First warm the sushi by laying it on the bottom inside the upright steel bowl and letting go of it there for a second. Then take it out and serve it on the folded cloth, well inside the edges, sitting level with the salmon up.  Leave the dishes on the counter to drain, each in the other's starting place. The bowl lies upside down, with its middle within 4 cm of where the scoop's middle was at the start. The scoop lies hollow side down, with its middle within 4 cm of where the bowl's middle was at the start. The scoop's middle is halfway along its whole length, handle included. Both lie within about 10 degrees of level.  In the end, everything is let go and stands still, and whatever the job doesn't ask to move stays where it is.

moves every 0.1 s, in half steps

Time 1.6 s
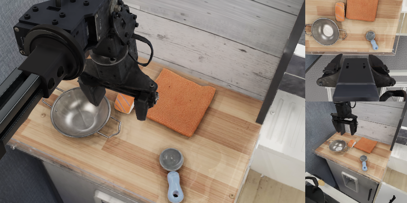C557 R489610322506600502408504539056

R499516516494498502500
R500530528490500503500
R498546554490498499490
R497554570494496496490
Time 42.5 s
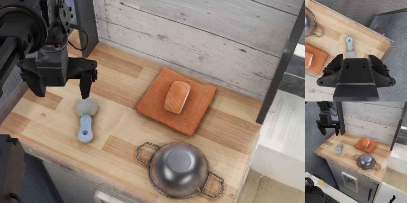C557 R471622334497600499600503501055

hold
hold
hold
hold
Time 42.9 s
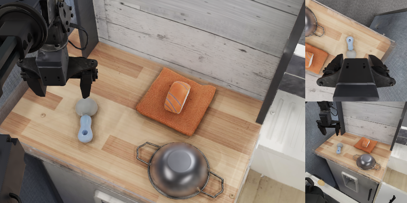C557 R471621334497600499600503502055

hold
hold
hold
hold
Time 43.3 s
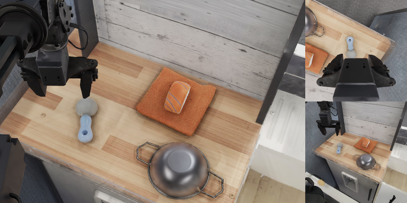C557 R471621334497600499600503502055

hold
hold
hold
hold
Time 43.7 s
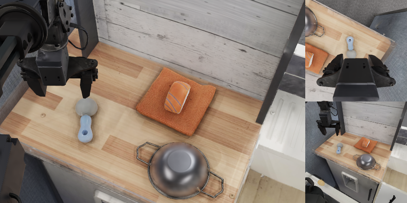C557 R471621334497600499600503502055

done
